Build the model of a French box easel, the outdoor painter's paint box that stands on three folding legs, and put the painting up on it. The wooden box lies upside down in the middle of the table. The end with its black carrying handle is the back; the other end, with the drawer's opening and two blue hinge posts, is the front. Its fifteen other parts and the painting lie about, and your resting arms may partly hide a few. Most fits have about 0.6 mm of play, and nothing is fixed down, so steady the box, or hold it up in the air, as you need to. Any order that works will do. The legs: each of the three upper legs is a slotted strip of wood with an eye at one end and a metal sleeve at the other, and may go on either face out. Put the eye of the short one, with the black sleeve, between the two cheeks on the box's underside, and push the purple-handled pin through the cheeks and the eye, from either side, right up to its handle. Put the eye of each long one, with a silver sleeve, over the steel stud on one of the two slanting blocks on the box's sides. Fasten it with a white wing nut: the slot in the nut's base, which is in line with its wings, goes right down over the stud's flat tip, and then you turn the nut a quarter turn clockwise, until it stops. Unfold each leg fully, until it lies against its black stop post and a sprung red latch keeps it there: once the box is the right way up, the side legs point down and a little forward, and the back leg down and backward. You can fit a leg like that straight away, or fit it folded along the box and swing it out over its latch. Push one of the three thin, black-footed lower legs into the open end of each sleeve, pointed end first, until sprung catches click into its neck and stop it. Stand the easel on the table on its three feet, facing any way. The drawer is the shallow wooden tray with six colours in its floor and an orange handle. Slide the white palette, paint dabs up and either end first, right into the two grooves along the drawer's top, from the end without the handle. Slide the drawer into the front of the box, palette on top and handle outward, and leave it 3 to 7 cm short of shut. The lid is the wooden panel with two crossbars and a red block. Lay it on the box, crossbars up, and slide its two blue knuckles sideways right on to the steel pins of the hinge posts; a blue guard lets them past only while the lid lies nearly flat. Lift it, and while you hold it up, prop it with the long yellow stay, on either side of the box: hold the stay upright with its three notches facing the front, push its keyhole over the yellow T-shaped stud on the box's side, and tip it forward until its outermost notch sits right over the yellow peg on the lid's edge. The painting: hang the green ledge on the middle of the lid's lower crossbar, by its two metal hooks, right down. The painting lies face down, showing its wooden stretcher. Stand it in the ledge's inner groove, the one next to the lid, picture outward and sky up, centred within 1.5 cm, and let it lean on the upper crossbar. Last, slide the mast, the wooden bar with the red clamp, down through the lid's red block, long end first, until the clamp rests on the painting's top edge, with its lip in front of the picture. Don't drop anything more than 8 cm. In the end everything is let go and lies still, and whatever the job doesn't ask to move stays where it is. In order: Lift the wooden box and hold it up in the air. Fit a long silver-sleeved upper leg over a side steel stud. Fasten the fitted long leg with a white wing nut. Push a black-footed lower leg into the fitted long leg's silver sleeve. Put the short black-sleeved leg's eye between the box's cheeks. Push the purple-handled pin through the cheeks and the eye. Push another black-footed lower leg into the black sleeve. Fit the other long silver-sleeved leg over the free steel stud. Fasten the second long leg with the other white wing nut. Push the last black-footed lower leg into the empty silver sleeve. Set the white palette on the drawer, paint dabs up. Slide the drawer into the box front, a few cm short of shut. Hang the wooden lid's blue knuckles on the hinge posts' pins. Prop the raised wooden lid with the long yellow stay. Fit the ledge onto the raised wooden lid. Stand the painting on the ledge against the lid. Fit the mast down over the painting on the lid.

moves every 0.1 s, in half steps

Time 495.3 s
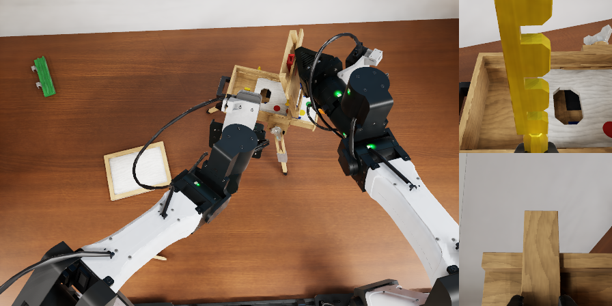C568 R534649358460518590529596494017 L509671338523536590597500475008

L497500512
L497498512
L499496514
L499496516
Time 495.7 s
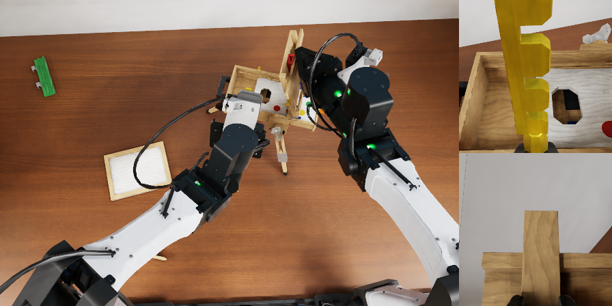C568 R534649358460518590529596494017 L510671338523537590597500475008

L499496518
L500496520
L498496520
L496496520
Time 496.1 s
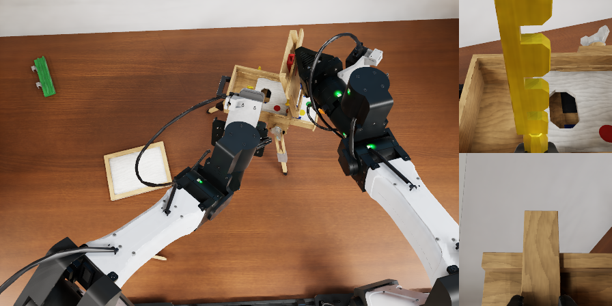C568 R534649358460518590529596494017 L510671339524537590597500475008

L496496520
L495496518
L493496519
L493496517
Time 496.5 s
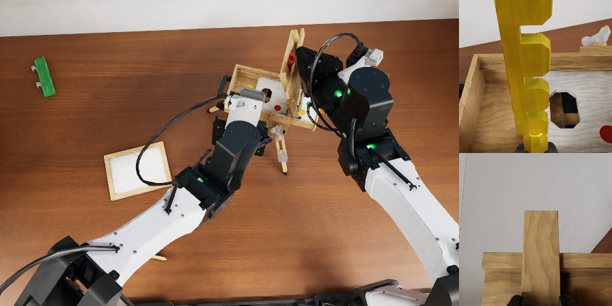C568 R534649358461518590529595494017 L511671339524537590597500474008

L493496517
R496500500 L493496515
R494500498 L493496513
R492500499 L493496509
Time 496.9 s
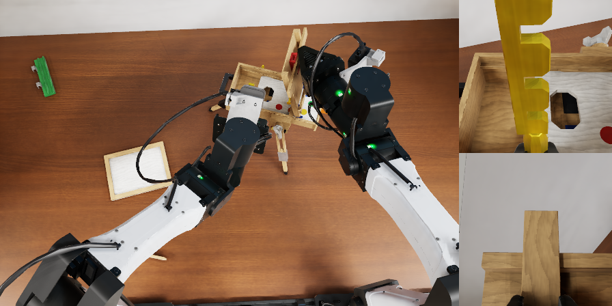C568 R535649359462518591529595493017 L511671340525537589596499473008

R492500499 L490496507
R492500499 L490496507
R492500499 L490496505
R494500498 L490498505502496504492
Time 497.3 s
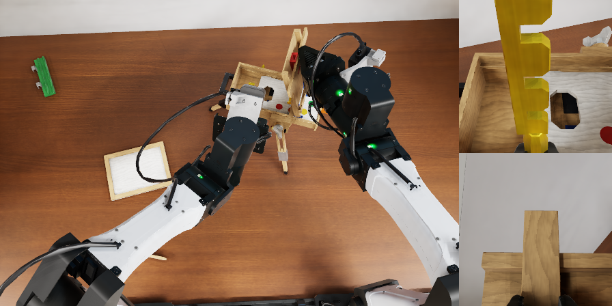C568 R535649359462518591529596493017 L511671341526537589596499473008

R494500498 L490498505
R494500498 L492496505
R494500498 L492496505
R494500498 L492496505
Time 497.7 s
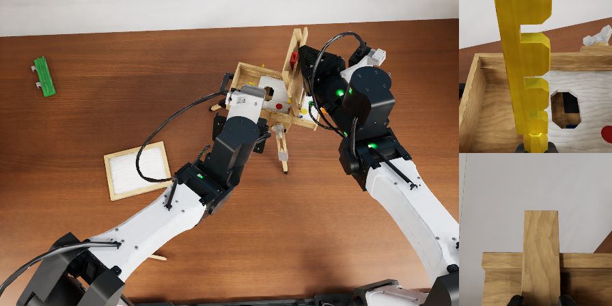C568 R535649359462518591529596493017 L511671341526537589596500473008

R494500496 L492496503
R494500496 L492496503
R494500496 L494496502
R494500496 L494496502
R494500496 L496498502
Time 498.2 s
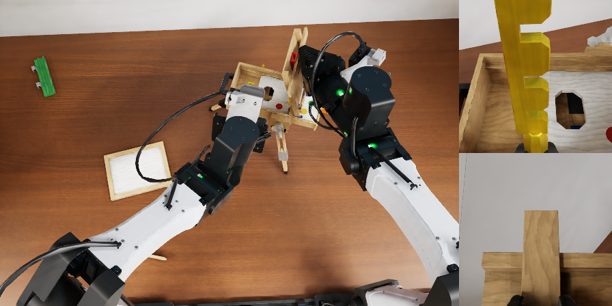C568 R535649359461518591529596493017 L510671341524537590597500474008

R494500496 L498498500
L502504496
R506502502 L504502494
R506502502 L504502494
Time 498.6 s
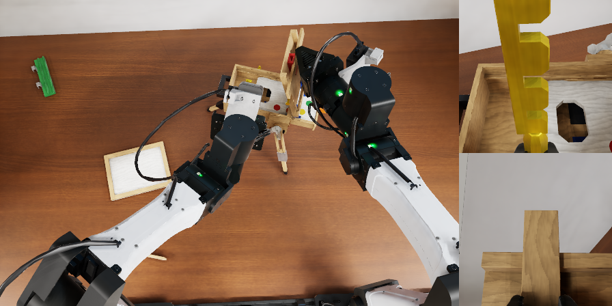C568 R534649358459518589529596494017 L510671342523536590597501475008

R506502502 L511502491501502510492
R506502502 L517502489506502522492
R506502502 L521502490508502531492
R506502504 L523504490509502537492
R506502504 L523504490509502537492
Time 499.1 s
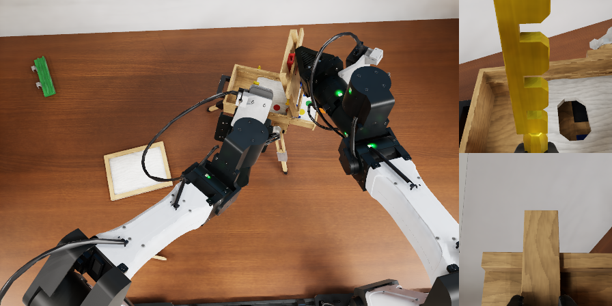C568 R534649358459518589529596494017 L511671341517535592596515476008

R506502504 L523504490509502539492
R506502502 L523506490509502539492
R504502502 L521506490509502539492
R504502502 L521508490509502539492
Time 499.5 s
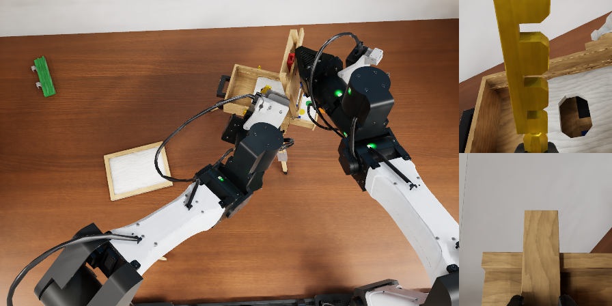C568 R534649358459518590529596494017 L514671341511533594591534478008

R504502502 L521510490509502539492
R504502502 L519510491509502541492
R504500502 L519510491509502541492
R504502502 L515508493506504530492
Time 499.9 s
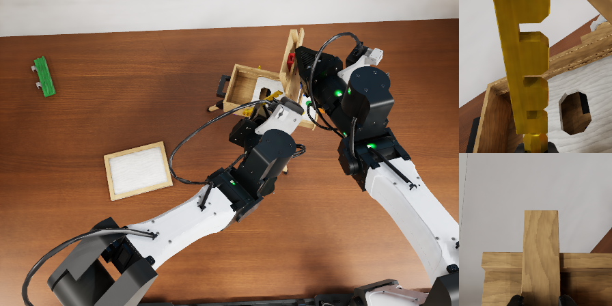C568 R534649358460518590529596494017 L516672340505530595584551480008

R504500502 L510506493504504520492
R504500502 L508504495501502510492
R504502502 L506504496500502506492
L506502496
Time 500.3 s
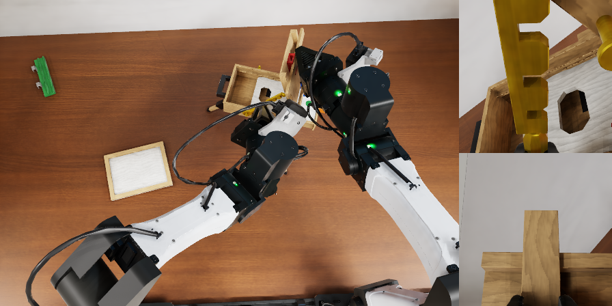C568 R534649358460518590529596494017 L517673340505529596581555479008

L506502496
L504502496
L504502496
L504502496
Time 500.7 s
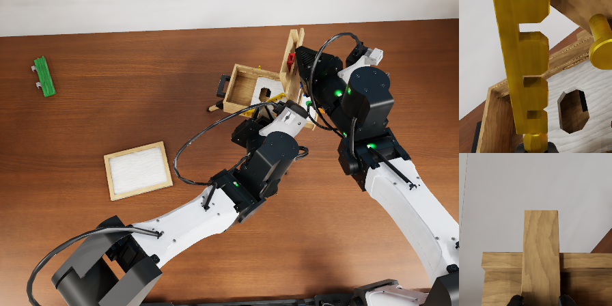C568 R534649358460518590529596494017 L517673340504529596580556479008

L504502496
L504502496
L502502498
hold
L502502498500500504492
L506504498501500508492
L504504500503500512492
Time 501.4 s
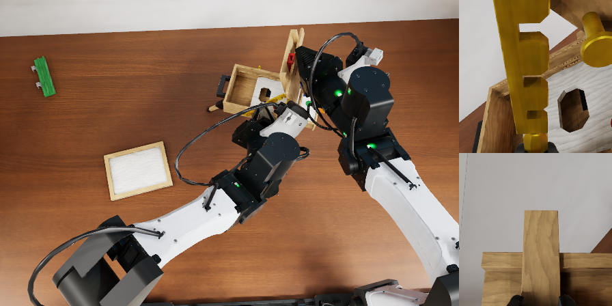C568 R534649358460518590529596494017 L517673340503528596579558480008

L504504500503500512492
L506504500503500514492
L506504500501502514492
L506504500501500514492
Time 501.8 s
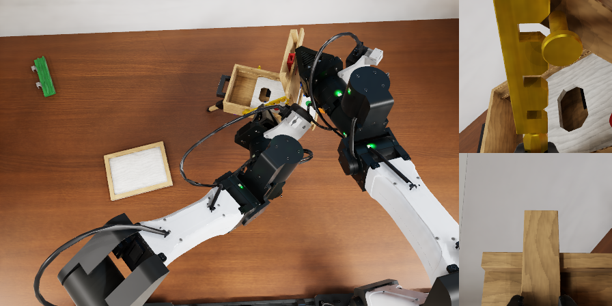C568 R534649358460518590529596494017 L518674340502527596575563481008

L506504500503500514492
L506504500503500514492
L506504500503502514492
L504504502501502510492
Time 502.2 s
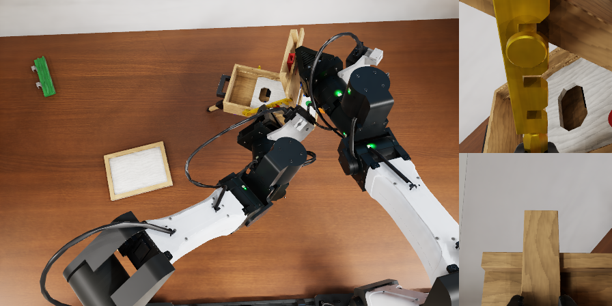C568 R534649358460518590529596494017 L518674340499525597572567483008

L504504502501502508492
L504504502499504508492
L504504500499504508492
L504502500499504508492
L504504500499504508492
L504502500499504508492
L504504500499504508492
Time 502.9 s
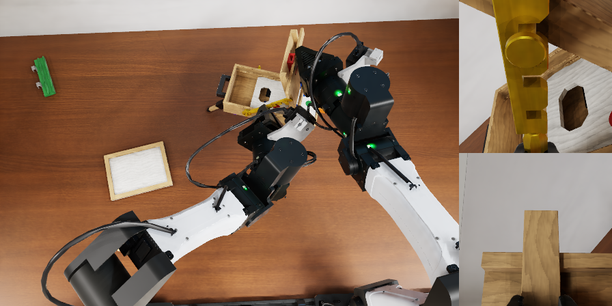C568 R534649358460518590529596494017 L518674340499525597572567484008

L504502500499504508492
L504502500498504506492
L504502500498504506492
L504502500498504506492
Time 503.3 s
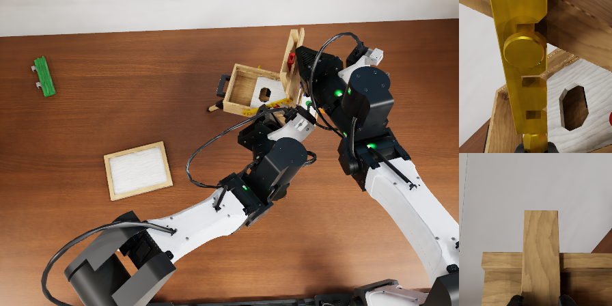C568 R534649358460518590529596494017 L518674340499525597571568484008

L504502500
L504504500
L502504500
L502504500
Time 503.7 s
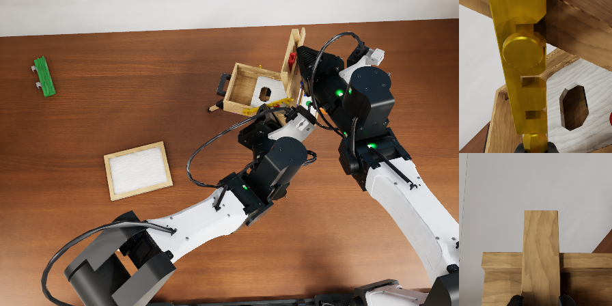C568 R534649358460518590528596493017 L518674340499525597570569483008

L502504500
L500502500500500498492
L496500500
L498502500500498496516
L498500498500498496516
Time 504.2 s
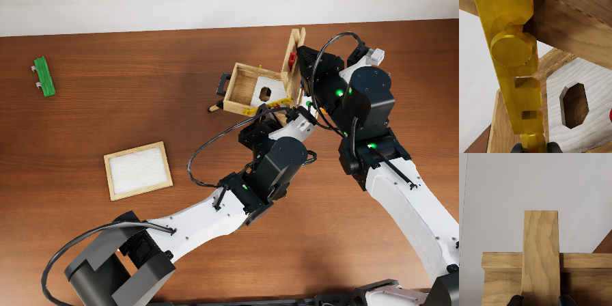C568 R534649358460518590528596493017 L518674340499525597566573482017

L500500498501498492512
L500496500502496480500
L498496500502494474500
L498496500502494472500
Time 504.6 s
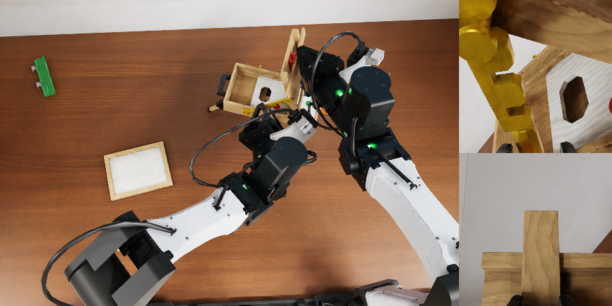C568 R534649358460518590528596494017 L518674340499526597561576481023

L494496476502494472500
L491498457502494474500
L484500445500494478500
L489488455502496478500
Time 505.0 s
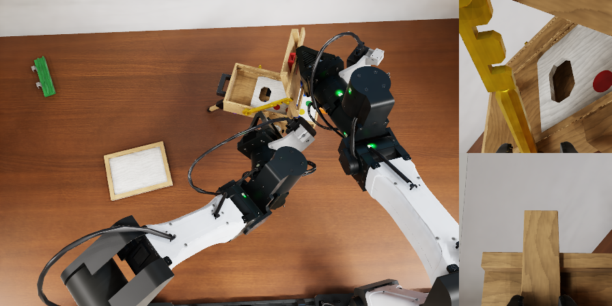C568 R534649358460518590528596494017 L517676335499526597563575481023

L487482461504494476500
L485488463502494478500
L487492461500496480500
L487490465500496480500
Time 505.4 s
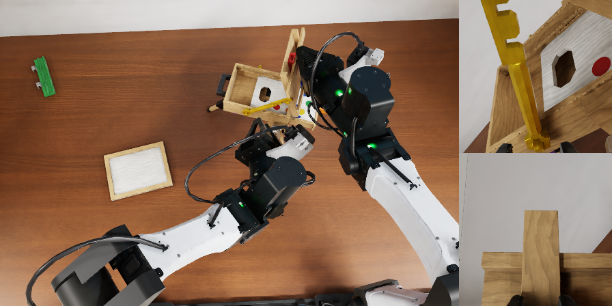C568 R534649358460518590528596494017 L516675331498525597564575481023

L487490467500496480500
L490492469502496480500
L490494469500496480500
L488494469500496480500
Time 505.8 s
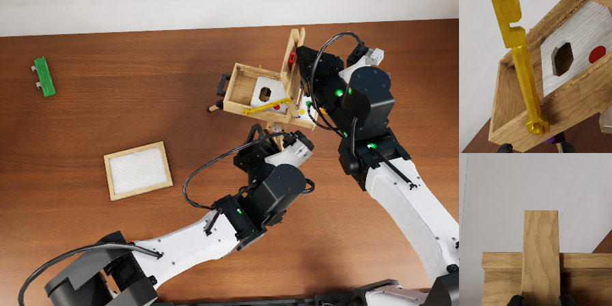C568 R534649358460518590528596494017 L516675328498525597564575481023

L490492475500496480500
L491492481502496480500
L493496485500496480500
L493496486501496482500
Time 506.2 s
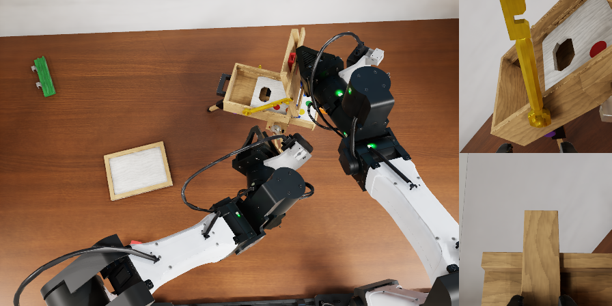C568 R534649358460518590528596494017 L515675327498525597564574482023

L495494486500496480500
L495494486500498480500
L495494488501498482500
L498498494501498486500
